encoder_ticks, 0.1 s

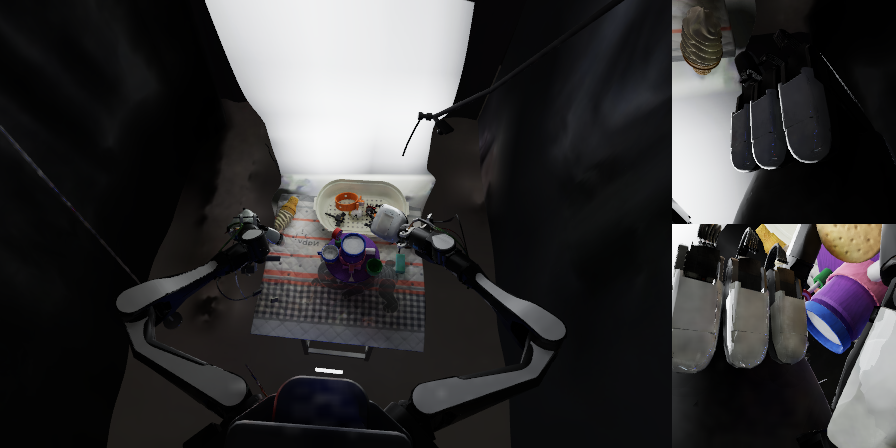R joints -16 -53 63 -91 17 -12, 504 -152 139, 11 14 -98, -55 -82 -17, 38, tips 35 103 72, 38 39 77, 22 74 7, 37 72 -7, 50 71 -23. L joints 11 -56 57 59 72 -54, 485 208 111, 39 -57 -73, 59 76 -28, 78, tips 20 -123 81, 20 -19 83, 19 -76 9, 34 -74 0, 49 -77 -18. Camera -94 -8 1162, 52 1 -86, 4 -100 1
1870,1441,2760,1011,2240,1915,38,35,103,72,38,39,77,22,74,7,37,72,-7,50,71,-23,2175,1410,2692,2716,2869,1429,78,20,-123,81,20,-19,83,19,-76,9,34,-74,0,49,-77,-18

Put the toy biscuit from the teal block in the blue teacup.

1933,1362,2717,1103,2035,1891,0,35,104,72,38,39,77,22,74,7,37,72,-7,50,71,-23,2176,1421,2684,2720,2868,1426,75,20,-123,81,20,-18,83,19,-76,9,34,-74,0,49,-77,-18
